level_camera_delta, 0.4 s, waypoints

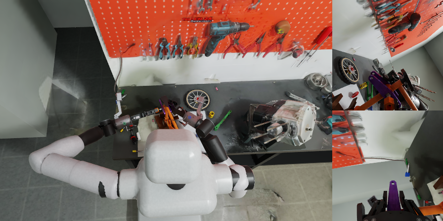R 10 955 556, -72 23 65, 10 97 -23, 25. L -51 951 507, 94 -3 35, 12 -90 -41, 21. Camera 1152, 1 88 47, 100 -1 0

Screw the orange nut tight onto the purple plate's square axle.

R500500500500500500475 L507500503499502501485
